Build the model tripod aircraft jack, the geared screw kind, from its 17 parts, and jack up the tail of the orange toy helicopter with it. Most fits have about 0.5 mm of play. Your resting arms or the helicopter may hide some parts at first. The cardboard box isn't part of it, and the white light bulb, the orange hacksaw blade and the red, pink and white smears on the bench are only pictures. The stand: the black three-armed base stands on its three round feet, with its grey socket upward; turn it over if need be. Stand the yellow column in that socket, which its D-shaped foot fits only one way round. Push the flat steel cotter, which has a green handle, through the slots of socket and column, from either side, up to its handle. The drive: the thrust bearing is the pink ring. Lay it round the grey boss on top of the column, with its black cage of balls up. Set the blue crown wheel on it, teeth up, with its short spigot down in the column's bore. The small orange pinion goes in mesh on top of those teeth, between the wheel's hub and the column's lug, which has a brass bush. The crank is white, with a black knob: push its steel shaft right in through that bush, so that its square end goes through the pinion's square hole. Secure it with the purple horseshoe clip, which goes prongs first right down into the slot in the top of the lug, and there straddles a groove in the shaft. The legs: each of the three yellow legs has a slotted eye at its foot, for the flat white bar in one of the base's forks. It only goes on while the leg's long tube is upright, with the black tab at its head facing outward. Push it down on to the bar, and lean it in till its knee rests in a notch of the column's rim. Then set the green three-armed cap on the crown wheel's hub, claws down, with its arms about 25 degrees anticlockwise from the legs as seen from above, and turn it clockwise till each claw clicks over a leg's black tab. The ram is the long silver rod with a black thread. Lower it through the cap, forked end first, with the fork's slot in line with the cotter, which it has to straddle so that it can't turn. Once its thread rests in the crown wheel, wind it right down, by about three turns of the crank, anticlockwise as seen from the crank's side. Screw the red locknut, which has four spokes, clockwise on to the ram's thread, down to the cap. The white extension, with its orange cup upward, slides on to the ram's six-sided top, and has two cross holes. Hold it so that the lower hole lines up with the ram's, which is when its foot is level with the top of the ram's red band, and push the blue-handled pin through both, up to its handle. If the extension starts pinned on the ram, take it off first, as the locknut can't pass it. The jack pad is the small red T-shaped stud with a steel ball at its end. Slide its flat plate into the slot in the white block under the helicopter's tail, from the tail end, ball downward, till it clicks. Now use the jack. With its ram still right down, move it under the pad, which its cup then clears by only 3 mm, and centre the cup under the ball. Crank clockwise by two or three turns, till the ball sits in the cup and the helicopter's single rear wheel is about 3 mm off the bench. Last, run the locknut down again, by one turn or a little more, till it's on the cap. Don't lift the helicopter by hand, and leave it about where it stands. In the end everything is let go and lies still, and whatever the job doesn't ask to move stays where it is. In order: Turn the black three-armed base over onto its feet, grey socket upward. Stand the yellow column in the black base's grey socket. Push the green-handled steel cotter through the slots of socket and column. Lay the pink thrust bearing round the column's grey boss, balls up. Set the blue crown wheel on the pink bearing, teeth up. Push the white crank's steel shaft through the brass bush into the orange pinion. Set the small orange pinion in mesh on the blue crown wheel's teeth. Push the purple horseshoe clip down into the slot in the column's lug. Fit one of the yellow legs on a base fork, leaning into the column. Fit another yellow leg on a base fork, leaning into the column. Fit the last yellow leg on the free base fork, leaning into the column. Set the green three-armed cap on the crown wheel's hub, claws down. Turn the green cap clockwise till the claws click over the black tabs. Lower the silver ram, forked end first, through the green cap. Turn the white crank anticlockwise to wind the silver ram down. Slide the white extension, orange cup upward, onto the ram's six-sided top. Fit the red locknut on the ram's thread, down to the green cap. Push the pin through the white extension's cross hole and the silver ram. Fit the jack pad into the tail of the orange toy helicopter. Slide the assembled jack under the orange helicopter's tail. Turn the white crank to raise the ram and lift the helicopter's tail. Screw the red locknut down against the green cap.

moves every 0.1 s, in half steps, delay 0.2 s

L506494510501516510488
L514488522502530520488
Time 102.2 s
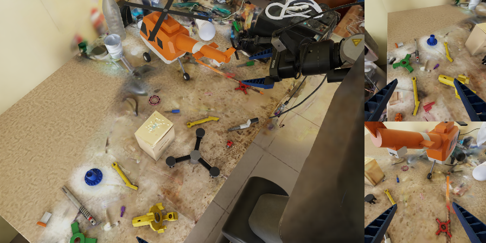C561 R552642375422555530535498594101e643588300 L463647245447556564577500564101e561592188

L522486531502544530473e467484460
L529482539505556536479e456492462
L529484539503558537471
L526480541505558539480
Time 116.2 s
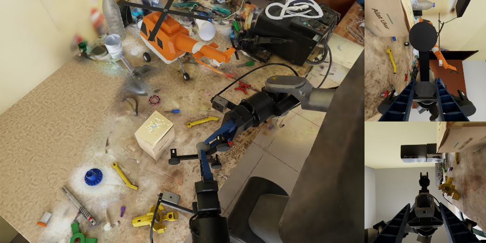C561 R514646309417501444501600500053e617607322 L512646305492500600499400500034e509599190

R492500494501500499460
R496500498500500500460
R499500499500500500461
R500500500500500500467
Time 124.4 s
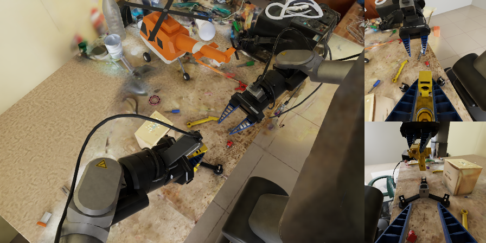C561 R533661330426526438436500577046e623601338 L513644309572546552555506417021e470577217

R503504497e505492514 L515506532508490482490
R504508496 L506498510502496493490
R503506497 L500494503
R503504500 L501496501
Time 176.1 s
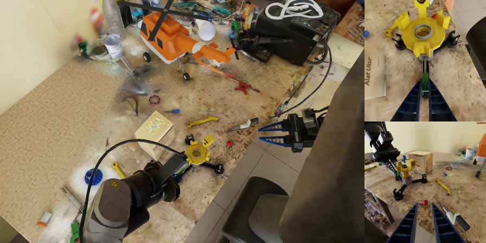C561 R560661326404526509509500600024e640585288 L497674300552571548565503424011e473583217

hold
L505502503503500497507
L508504506503500495500
L509506508502498493500
L509504508503500495500
L509504508506500495500
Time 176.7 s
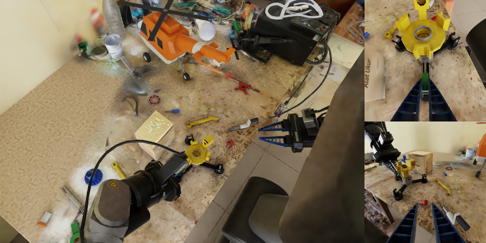C561 R560661326404526509509500600024e640585288 L498674301554569549565503424011e474584217

L509504508504500496500
L509504508502500496500
L508502506502500496500
L507502505
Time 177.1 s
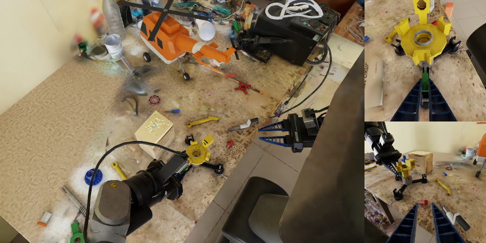C561 R560661326404526509509500600024e640585288 L500675302556565551565503424011e476587218

L507502505501500499500
L507502505
L507502505
L507502505501500499500
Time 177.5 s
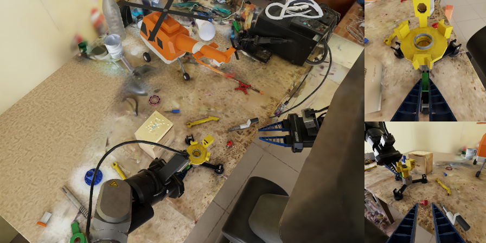C561 R560661326404526509509500600024e640585288 L501675304557564552565502424011e477588219

L507502505
L507500505
L504500504
L505502503
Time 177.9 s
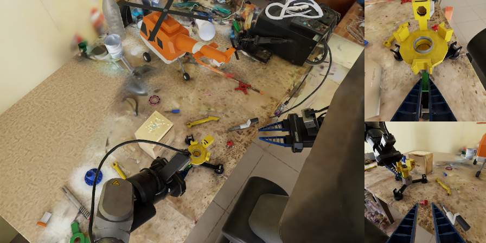C561 R560661326404526509509500600024e640585288 L503675305558563552565503424011e477589220

L507502505
L507500505
L507500505
L504502504
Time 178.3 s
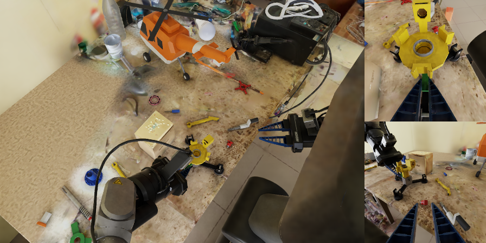C561 R560661326404526509509500600024e640585288 L504675305558563552566502425011e477589220

L503502503
L504500502
hold
hold
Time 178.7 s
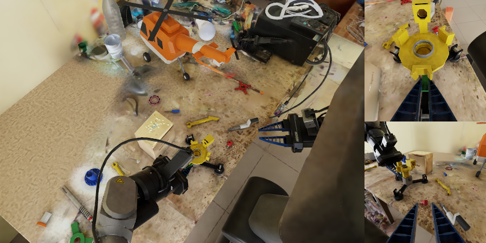C561 R560661326404526509509500600024e640585288 L504675306558563552566502425011e477589220

hold
hold
R474498510497508487515 L500500500500500500514
R449496521492516473515 L500500500500500500510
R419486529488522460530 L491490492500500500505
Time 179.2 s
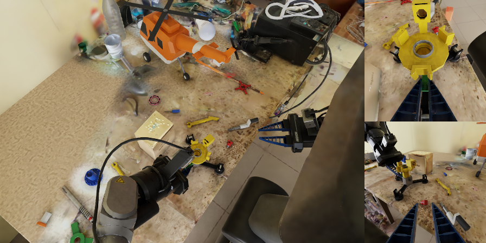C561 R560662326405529510510500599027e641584289 L504675306558563552566503425013e477589220

R415492522488516462523e565480616 L481482485
R425480518492514473512e564494681 L479486489
R454480509496510480500e541498670 L489494499
R435488515489518467500e478540728 L479472479510492491500
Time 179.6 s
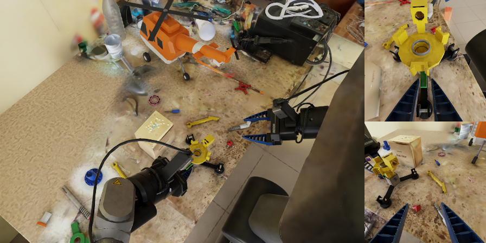C561 R548662333416551519524504597059e646580296 L503674304558563552565502424021e477588218

R402492531486524457500 L463448455518486481500
R373492543482528452500e339632650 L452444431526474472500
R363496544479530449500e290642598 L456440429536468463500
R353492542480530456500e267628557 L463458434529470466500
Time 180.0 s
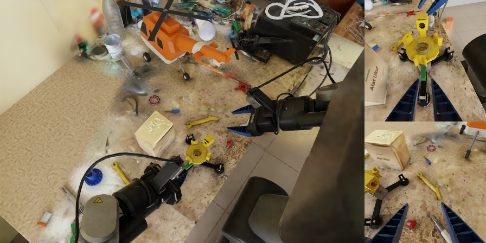C561 R539661338428565527538504592059e647585324 L500668300560555558568503427021e477587212

R344488544482532468500e259598529 L469470453518476476500
R348486555488534484500e285556511 L484482479511488488500
R369492560495532494500 L491496492503496497500
R393506560495532494500 L496498501
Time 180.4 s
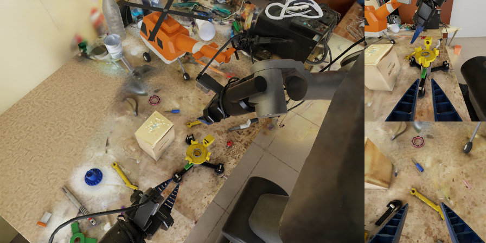C561 R514664349459586531561500579059e606607336 L493657288557527578581500441021e486591201

R393508557493532495500 L494498500
R402518555495528497500 L494498500
R406526551497524497500e384454523 L496498501
R422540545497520497500e396448525 L493498501
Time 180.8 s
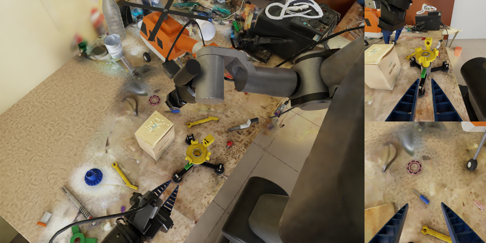C561 R495665360470589535576500565059e579608336 L493657287556526578581500442021e486591200

R428542548501514499500 L494498500
R450540534501510499500 L494500500
R463530522500506500500 L494500500
R480514510 L494500500
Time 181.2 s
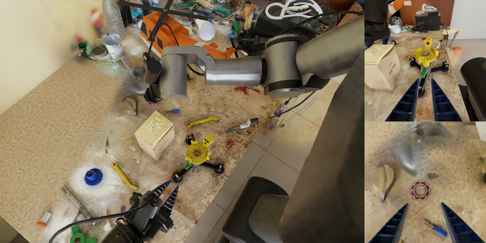C561 R478675370477590537585500552059e557598339 L493657287557526578581500442021e486591200

R494502502e487486506 L496498501
R496498498 L496498501
R497498503 L496498501
L496500501
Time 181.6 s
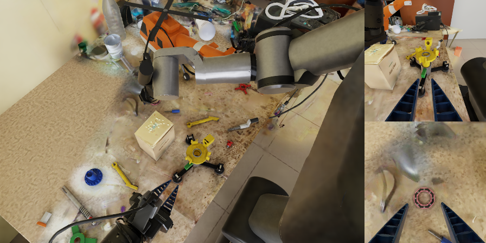C561 R475678372478590537586500550059e550594338 L493657287556526578581500442021e486591200

L496500501
L496500501
L496498501
L496498501
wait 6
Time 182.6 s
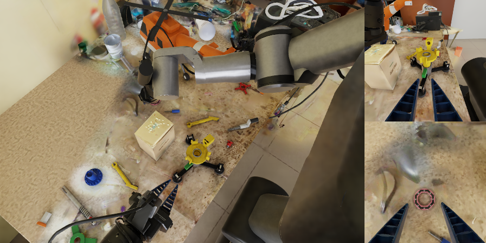C561 R474678372478590538586500551059e550593338 L493657288556526579581500442021e486591200

R495518507
R491536514
R496526511e466472492 Le500500500
R498506504e486484502 Le500500500
R497504508
R499506508e485486498 Le500500500
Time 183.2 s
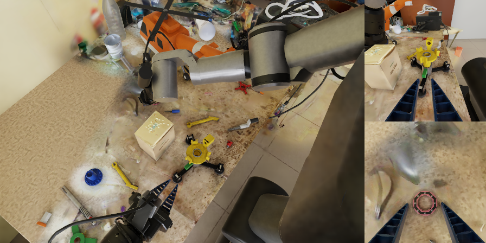C561 R473683373478590537586500550059e546590337 L493657288556526579581500442021e486591200

Re490490501 Le500500500
R498498504e496494504 Le500500500
R501498504
R501498504
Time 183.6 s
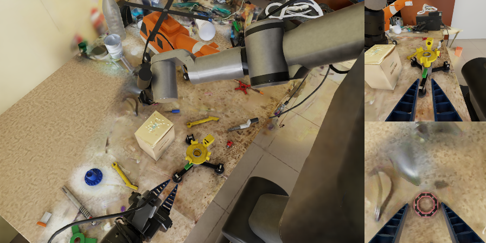C561 R473684374478590537586500551059e544588337 L493656288556526579581500442021e486591200

hold
R504502502
R504502502
R504502502
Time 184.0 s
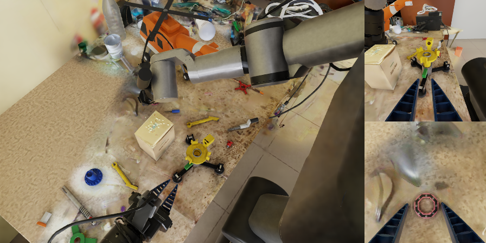C561 R472683374477590538586500551059e544587338 L493656288556526579581500442021e486591200

R504502502
R504502502
R504502502
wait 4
R499502501497496497500
R500502503495490497500
R496500504493488498500e494490508
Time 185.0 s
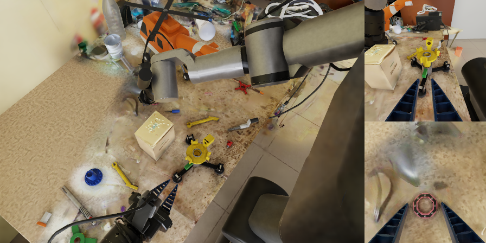C561 R473684374478590537586500551059e544587338 L492656288556526579581500442021e486591200

R498504504495488497500
R497500505497494497460
R500500500499498499460
R503500500500500500460e505504506
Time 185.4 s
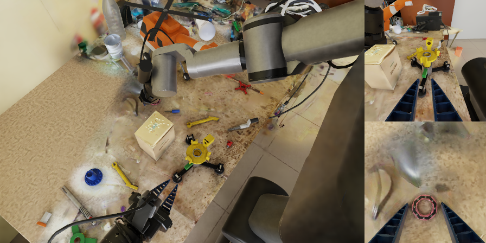C561 R472684375477592532581500558053e542585338 L492656288556526579581500442021e486591200

R500502500500500500460
R500502500500500500460
R501500499500500500460e504504502
hold
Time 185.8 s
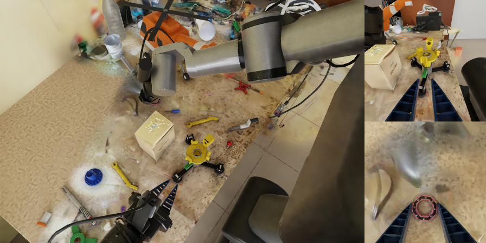C561 R472684375477592532581500558045e541584338 L492656288556526579581500442021e486591200

hold
hold
hold
R498480504507516505490
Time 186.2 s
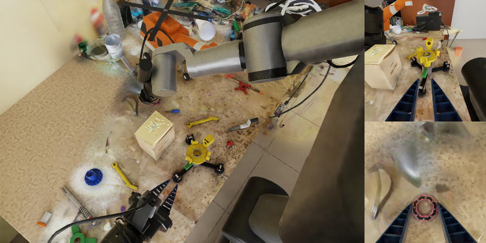C561 R473684375477592532581499559045e543586339 L492656288556526579581500442021e486591200

R498460510514532509490
R502432472521530511490
R511414437525528510490
R513408409519502510490
R517406405512480505490
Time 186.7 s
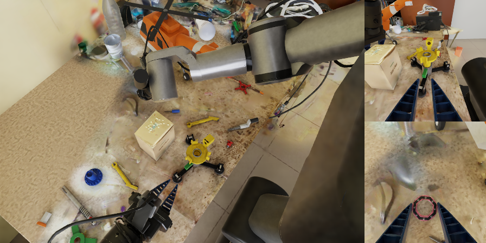C561 R474676375481587545591499541045e547589341 L492656288556526579581500442021e486591200

R523412429503454500490e557510562
R519418446496432496490e561492584
R521426473495428494490
R519434473492428494490
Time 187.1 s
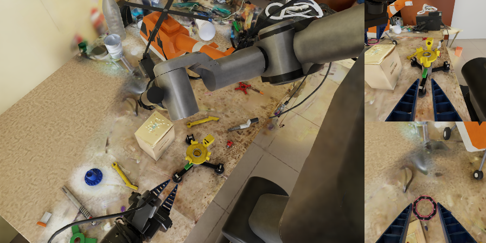C561 R477655356469583547582498557045e557594347 L492656288556526579581500442021e486591200

R520442474492430494490
R523450469493430493490
R532466455496430493490
R537474446498430491490
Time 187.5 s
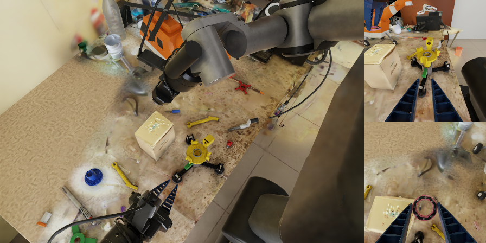C561 R483643349457588521541498591045e569588363 L492656288556526579581500442021e486591200

R551500425499428490490
R561518412502430490490
R573532398504430486490e509506498
R574536397502428485490
